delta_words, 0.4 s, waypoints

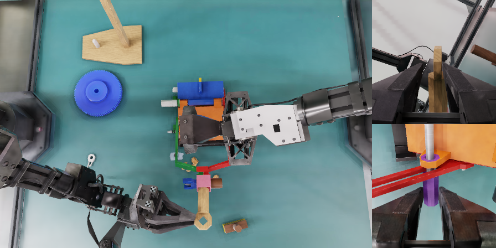R 86 740 155, 5 98 17, -3 -17 99, 14. L -24 662 -43, 97 -12 -21, 2 92 -40, 18. Camera 792, -4 97 22, 100 5 0

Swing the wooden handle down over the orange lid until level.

R right 0 close 14 L left 2 down 1 away 1 tipnear 1 close 1
